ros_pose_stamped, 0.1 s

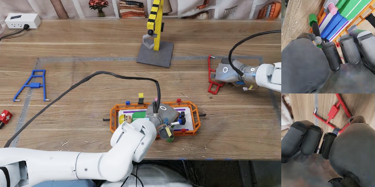R 598 -321 50, 40 -32 -86, -64 -77 -1, 33, tips -36 -148 228, -32 -189 229, -10 -145 132, 11 -149 125, 27 -153 115. L 362 -79 104, -5 -18 -98, 98 -22 -1, 15, tips -25 153 231, -26 177 232, -4 146 139, 19 148 135, 33 153 123. Camera 38 34 879, 52 -1 -86, -2 -100 0
right_pose: {position: {x: 0.5979, y: -0.3208, z: 0.0503}, orientation: {x: 0.907, y: -0.326, z: 0.253, w: 0.087}}
right_gripper: {position: 0.0333}
right_thumb: {thumb_x: -0.0357, thumb_y: -0.1478, thumb_z: 0.2279}
right_index: {index_x: -0.0317, index_y: -0.1892, index_z: 0.2289}
right_middle: {middle_x: -0.0098, middle_y: -0.1452, middle_z: 0.1318}
right_ring: {ring_x: 0.0107, ring_y: -0.1488, ring_z: 0.1251}
right_little: {little_x: 0.0269, little_y: -0.1533, little_z: 0.1151}
left_pose: {position: {x: 0.3617, y: -0.0790, z: 0.1043}, orientation: {x: 0.776, y: 0.623, z: -0.078, w: 0.056}}
left_gripper: {position: 0.0148}
left_thumb: {thumb_x: -0.0246, thumb_y: 0.1531, thumb_z: 0.2315}
left_index: {index_x: -0.0258, index_y: 0.1765, index_z: 0.2322}
left_middle: {middle_x: -0.0039, middle_y: 0.1458, middle_z: 0.1390}
left_ring: {ring_x: 0.0185, ring_y: 0.1477, ring_z: 0.1351}
left_little: {little_x: 0.0327, little_y: 0.1526, little_z: 0.1228}

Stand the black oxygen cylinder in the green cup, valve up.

right_pose: {position: {x: 0.5978, y: -0.3207, z: 0.0503}, orientation: {x: 0.906, y: -0.327, z: 0.253, w: 0.087}}
right_gripper: {position: 0.0323}
right_middle: {middle_x: -0.0098, middle_y: -0.1452, middle_z: 0.1317}
left_pose: {position: {x: 0.3604, y: -0.0813, z: 0.1031}, orientation: {x: 0.776, y: 0.622, z: -0.078, w: 0.062}}
left_gripper: {position: 0.0000}
left_thumb: {thumb_x: -0.0247, thumb_y: 0.1530, thumb_z: 0.2315}
left_middle: {middle_x: -0.0038, middle_y: 0.1457, middle_z: 0.1391}
